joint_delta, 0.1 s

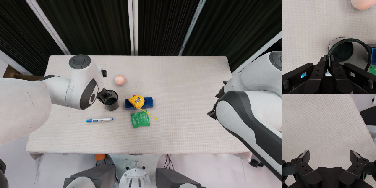R joints 30 -26 -38 -150 -19 127 80, 398 -306 241, 0 0 -100, -88 47 0, 85. L joints 13 8 -18 -146 4 150 -58, 444 205 91, -4 0 -100, 8 -100 0, 6. Camera 198 1 840, 36 0 -93, 6 -100 2

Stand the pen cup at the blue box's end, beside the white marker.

R500500500500500500500501 L498508503504515523494494
